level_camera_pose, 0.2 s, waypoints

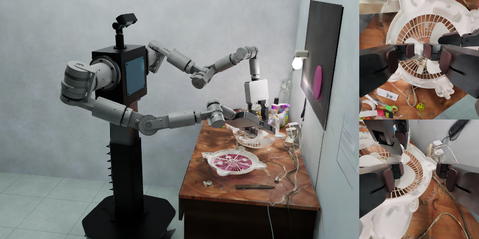R 475 755 1859, 71 51 48, 68 -32 -66, 101. L 475 769 1959, 13 97 -20, -82 -1 -57, 21. Camera 862, 0 34 94, 100 0 0
R619689715571551548568468434101 L619692740513597480418499443021

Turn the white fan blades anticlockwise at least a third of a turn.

R620689714571551549568468434101
